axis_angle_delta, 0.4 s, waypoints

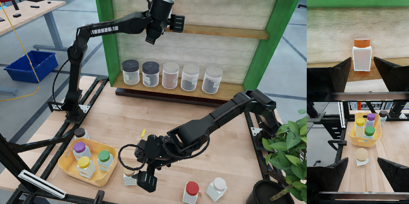R -266 68 112, 0 71 -70, 100 0 0, 73. L 237 53 464, 100 -7 -7, -7 -100 -1, 55. Camera -593 -34 717, 74 11 -66, 16 -99 1

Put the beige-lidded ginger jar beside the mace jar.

right position: 0.1 2.9 -2.6; rotation: 0.20 0.03 0.98 2.1; gripper: 7.4
left position: -5.8 2.0 -1.4; rotation: 0.04 0.14 -0.99 17.2; gripper: 6.1
